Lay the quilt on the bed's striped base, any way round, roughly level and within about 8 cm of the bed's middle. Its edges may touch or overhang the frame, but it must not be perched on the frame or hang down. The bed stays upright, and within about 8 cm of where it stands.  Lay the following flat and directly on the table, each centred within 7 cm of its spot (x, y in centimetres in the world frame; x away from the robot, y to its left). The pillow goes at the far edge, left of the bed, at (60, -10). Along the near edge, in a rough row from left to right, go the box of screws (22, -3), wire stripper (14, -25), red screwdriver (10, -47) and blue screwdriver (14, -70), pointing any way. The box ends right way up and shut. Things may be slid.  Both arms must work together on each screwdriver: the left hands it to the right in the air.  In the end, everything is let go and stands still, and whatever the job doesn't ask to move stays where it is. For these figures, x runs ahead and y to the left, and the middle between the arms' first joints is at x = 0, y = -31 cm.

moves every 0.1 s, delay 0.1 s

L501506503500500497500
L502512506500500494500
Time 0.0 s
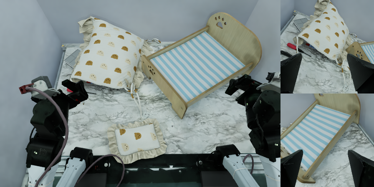C560 R595652350525519595592525471092 L434648347483512598591464520092

L503523512501500489500
L505527516503501483500
L508529519506502479500
L512526521509503476500
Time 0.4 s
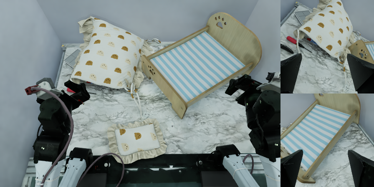C560 R595652350525519595592525471092 L432659350480518596587458526092

L514515519510504479500
L514513520511504478500
L512511520512503477500
L510510519511502479500
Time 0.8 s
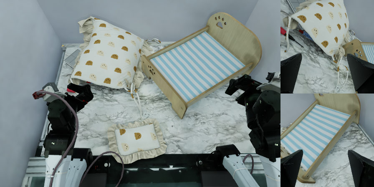C560 R595652350525519595592525471092 L435672356484521597578442525092

L511514519510502479500
L511512521511502478500
L509511521510502480500
L508516523509502479500
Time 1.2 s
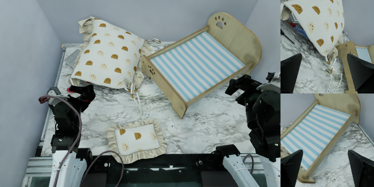C560 R595652350525519595592525471092 L437682361488521597565428524092

L508514524510502479500
L509510523511502480500
L509511524511502480500
L508508526513501480500
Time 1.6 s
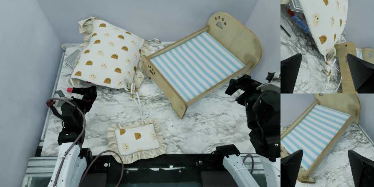C560 R595652350525519595592525471092 L438696367491524597551418526092

L507505527514501481500
L506503528514501484500
L505491528516501487500
L503481527518500490500
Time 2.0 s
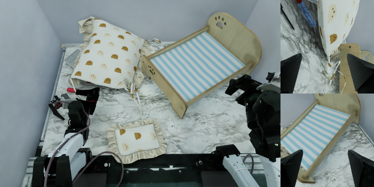C560 R595652350525519595592525471092 L440710373494530595537412530092

L502474522519501493500
L502474519517501495500
L502477516515501497500
L501481515512501498500
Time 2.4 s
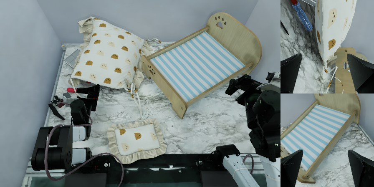C560 R595652350525519595592525471092 L440712379495524597531408524092

L501483514510501498500
L501482514509501499500
L501480513509501499500
L501480514509501499500
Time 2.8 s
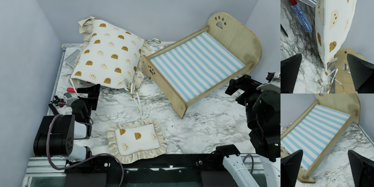C560 R595652350525519595592525471092 L440714380495522597530407523092

L501481516509501499500
L501482515509501499500
L501481513508501499500
L501479511509501499500
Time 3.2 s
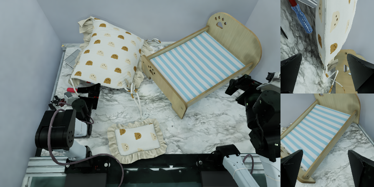C560 R595652350525519595592525471092 L440715382495522597530407523092

L501478510509501500500
L501478510508501500500
L501480509507502500500
L501481509507502500500
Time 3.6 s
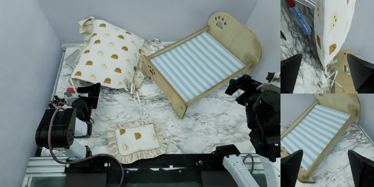C560 R595652350525519595592525471092 L440714382495520598530407521092

L501481509507502500500
L501481508507501500500
L501481508507501500500
L501481508507501500500
L501481508507501500500
L501481508507501500500
L501483508506501500500
L501486505505501500500
L501492502503501499500
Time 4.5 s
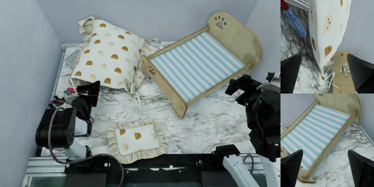C560 R595652350525519595592525471092 L440711384495517598530406517092

L501495500
L501496500
L501497500
L501497500
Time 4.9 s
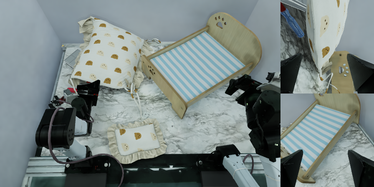C560 R595652350525519595592525471092 L440710385495515599530406516092

L501497500
L501498500
L501498500
L501497500
L501498500
L501498500
L500501507
L500504513
L499509525
L499513532
L499511536
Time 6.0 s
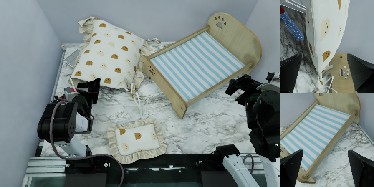C560 R595652350525519595592525471092 L440712389495515599530406516092

L499508536
L499503533
L499502529502501500500
L500503520
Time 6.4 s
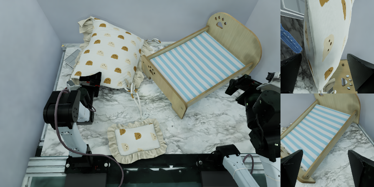C560 R595652350525519595592525471092 L440714401495513599530406514092

L500504515502502500500
L500504512502503500500
L500501512504503500500
L500499511504503500500
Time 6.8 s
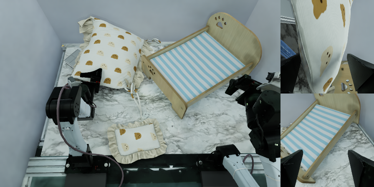C560 R595652350525519595592525471092 L440714407496511599530405512092

L499495510507503500500
L500492510509503500500
L499491509509503500500
L500491507507503500500
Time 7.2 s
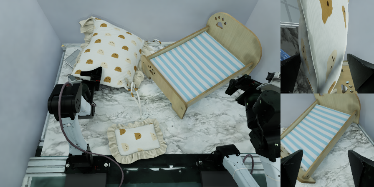C560 R595652350525519595592525471092 L440714410498506600530405507092

L500491504505502499500
L500492503504502499500
L500492502504501499500
L499493502504501500500
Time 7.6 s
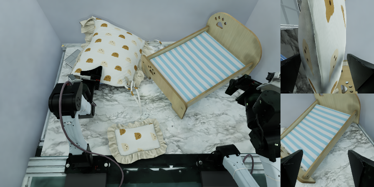C560 R595652350525519595592525471092 L440714411499504600530405504092

L499493502504501500500
L499493502504501500500
L499493502503501499500
L499493501503501499500
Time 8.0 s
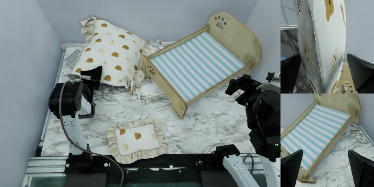C560 R595652350525519595592525471092 L440714411500504600530405504092

L499493501503501499500
L499493502503501499500
L499493502503501500500
L499493502503500500500
L499494501503500500500
L499494501503500499500
L499494501503500499500
L499494501503500499500
L499494501503500500500
L499494501503500500500
L499494501503500500500
L499495501
L499495501
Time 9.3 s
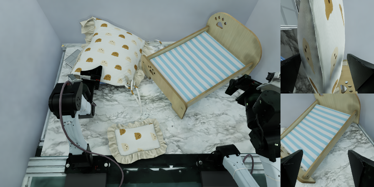C560 R595652350525519595592525471092 L440713411500503600530405503092

L499495501
L499495501
L499495501
L499495501
L499495501502500499460
L499495501502500499460
L499496501502500500460
L499493501503500500460
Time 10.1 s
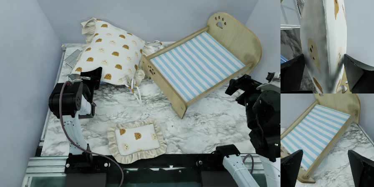C560 R595652350525519595592525471092 L440714411500504600530405503074

L499493501503500500460
L499493501503500500460
L499493501503500500490
L499493501503500500490
L499486501503501499490
L499479500503501498490
L499466499504501496490
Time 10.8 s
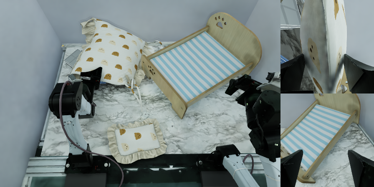C560 R595652350525519595592525471092 L440714411500504600530405503073

L500454498504502494490
L501441497505502493490
L502434496506502492490
L502437495505502491490
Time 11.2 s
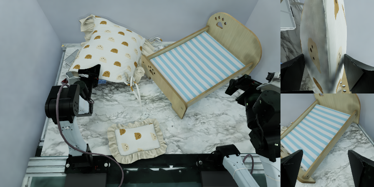C560 R595652350525519595592525471092 L439705411501503600527404502073

L502443495503503491490
L501453496502502491490
L501459497501502492490
L501467498501502493490
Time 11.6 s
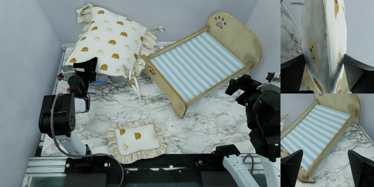C560 R595652350525519595592525471092 L439691410502499600522402499073

L502472498501502494490
L501477498502501495490
L501479498503501496490
L501478498504501497490
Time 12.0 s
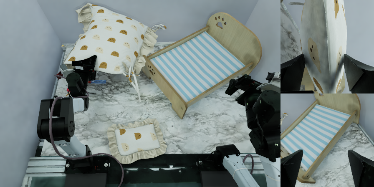C560 R595652350525519595592525471092 L439689410503502600518402502073

L501476498505501498490
L501475499506500498490
L501473499507500498490
L501473499507500498490
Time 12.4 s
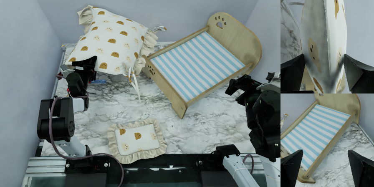C560 R595652350525519595592525471092 L440690409503504600518402503073

L501473499507500498490
L501473499507500498490
L501473499507500498490
L501473499507500498490
L500474499507500498490
L500479499506500499490
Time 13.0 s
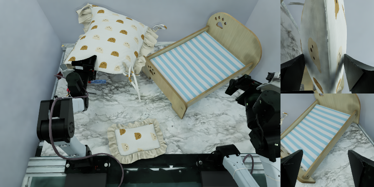C560 R595652350525519595592525471092 L440687409503502600517401501073

L501489500503500499490
L500497500
hold
hold
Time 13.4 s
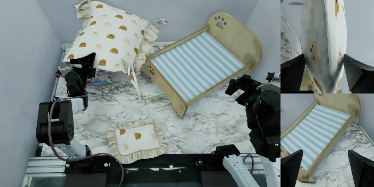C560 R595652350525519595592525471092 L440683409503498600516401498073

L500491500
L500482500
L514472501499503499490
L528465502498506499490
L541475503496509498490
L551491504493511497490
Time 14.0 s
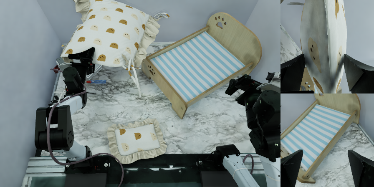C560 R595652350525519595592525471092 L442672410505495600516401494073

L552508504490511497490
L536519504489507498490
L534519505489506498490
L535516506490506498490
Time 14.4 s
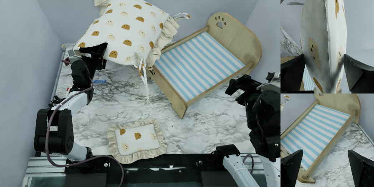C560 R595652350525519595592525471092 L458667410518497598512401494073

L543512507491508497490
L537513507492507498490
L539517506491507498490
L539520506490507498490
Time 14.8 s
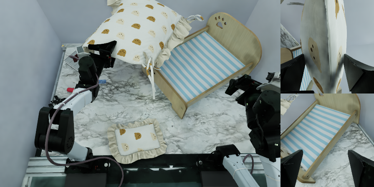C560 R595652350525519595592525471092 L471665410527499596509400497073

L545520506489508498490
L538519505491507499490
L540518503491507499490
L540518502491507499490
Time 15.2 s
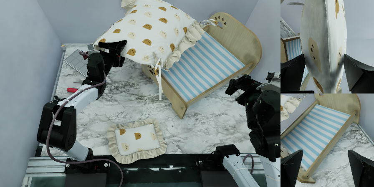C560 R595652350525519595592525471092 L482665410535503594507400500073

L546517503491508499490
L539517503492507500490
L540518501491507500490
L540518501491507500490
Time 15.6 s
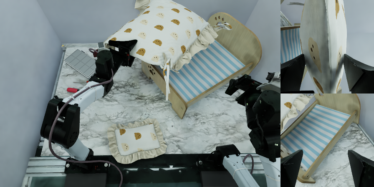C560 R595652350525519595592525471092 L493664410542505591505400503073

L547517501491509499490
L540518501492507500490
L542519499491508500490
L542520498491508500490
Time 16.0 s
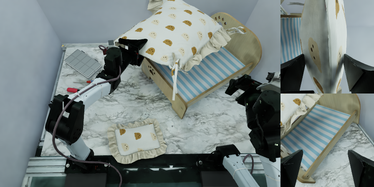C560 R595652350525519595592525471092 L504664410549507587503400506073

L547518499491508500490
L541518498492507500490
L543520497491508501490
L543522498491508501490
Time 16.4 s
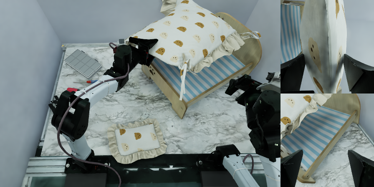C560 R595652350525519595592525471092 L516663408555509583501401510073

L547522499491508501490
L550531497489509503490
L550539495487509505490
L539540496488507506490
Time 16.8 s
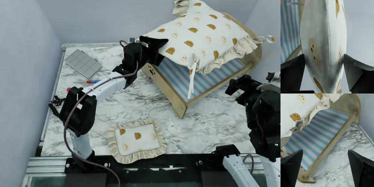C560 R595652350525519595592525471092 L529664408561512578501401514073

L527547499487504508490
L517549500488503509490
L512547501489502509490
L510544501490501509490
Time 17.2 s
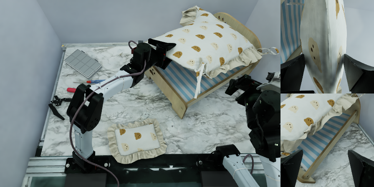C560 R595652350525519595592525471092 L536671408563521574506403522073

L510540500492501508490
L509536499493501508490
L509533499494501507490
L508531499495501507490
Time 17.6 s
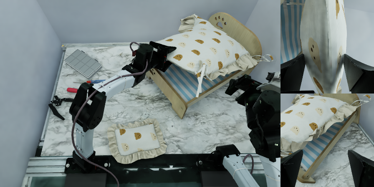C560 R595652350525519595592525471092 L537677408562529573511405529073

L507529500496501506490
L507529500496501506490
L508530500496502506490
L508530499495502507490
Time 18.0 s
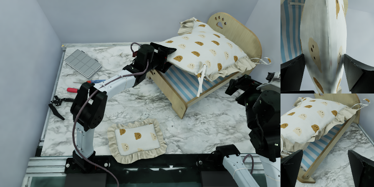C560 R595652350525519595592525471092 L537680409562531572512405530072

L507527499496502506490
L506525498497502506490
L506522498497502505490
L506522498498502505490
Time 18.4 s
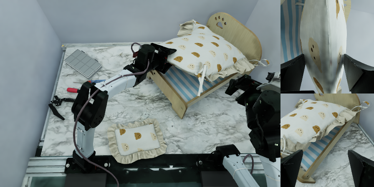C560 R595652350525519595592525471092 L537681409561533572513406532072

L506522498498502505490
L506522498498502505490
L506522498498502505490
L506522498498502505490
L506521498498502505490
L506522498498501505490
L506520498498501504490
L505517497498501504490
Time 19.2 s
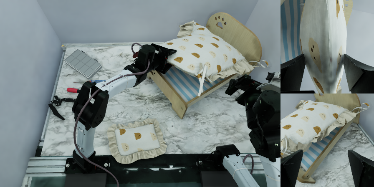C560 R595652350525519595592525471092 L538683409561535571514407533072

L504514498499501503490
L504514498499501503490
L503514498499501503490
L503514498499501503490
L503514498499501503490
L504514498499501503490
L504514498499501503490
L503513499499501503490
L503512499499501503490
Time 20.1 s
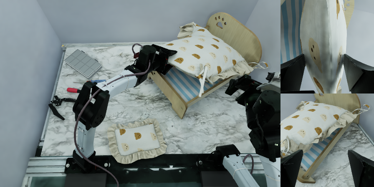C560 R595652350525519595592525471092 L538684409561535571515407533072

L502511499
L502511499
L502510499
L502510499
L502510499499501502520
L502510499499501502520
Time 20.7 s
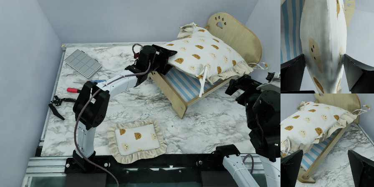C560 R595652350525519595592525471092 L538684408561535571515407533073

L502510499499501503519
L502513498498501503500
L501515498498501504500
L501517498497501504500
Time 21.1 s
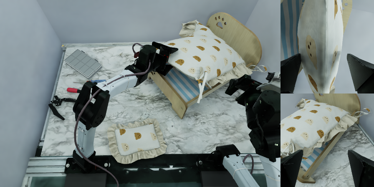C560 R595652350525519595592525471092 L538682409562533571514406532091

L501518497497501504500
L501518497497501504500
L501518497497501504500
L495515491497501504500
L490512485497501504500
L481507475497501504500
L472501466497501504500
L465491462497500504500
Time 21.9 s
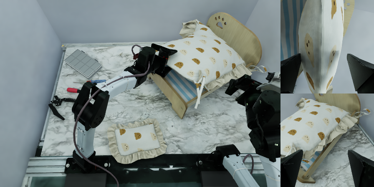C560 R595652350525519595592525471092 L536685405561536571516407534091

L461483462498500503500
L470491472498500503500
L464508477493499507500
L457526484488497511500
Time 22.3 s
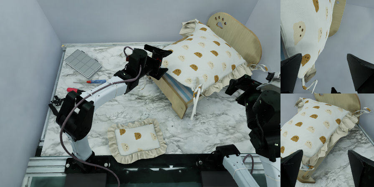C560 R595652350525519595592525471092 L529672397563529572512405528091

L455542486484497514500
L449549488480496517500
L448551488479496518500
L447554488477496519500
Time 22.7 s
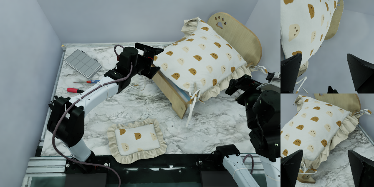C560 R595652350525519595592525471092 L519670397558534574513406533091

L444556489476496520500
L444556489475496520500
L445553489476496520500
L446546489477496519500
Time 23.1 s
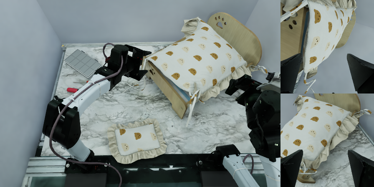C560 R595652350525519595592525471092 L502679399546552572520415549091

L446544487477497518500
L445545485476497518500
L457544483478498515500
L458547481477498515500
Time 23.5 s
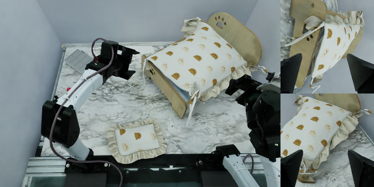C560 R595652350525519595592525471092 L490681401537562569524422557091

L457550480476498515500
L449552481474497516500
L455549482476497514500
L455549479476497514500
